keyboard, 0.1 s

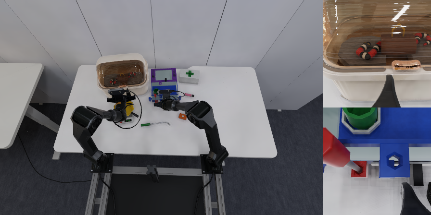R 16 1038 560, -2 87 50, 100 -1 6, 24. L -259 910 581, -11 35 93, 99 1 12, 57. Camera 1079, -1 89 45, 100 2 0

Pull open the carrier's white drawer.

R> f4 w2
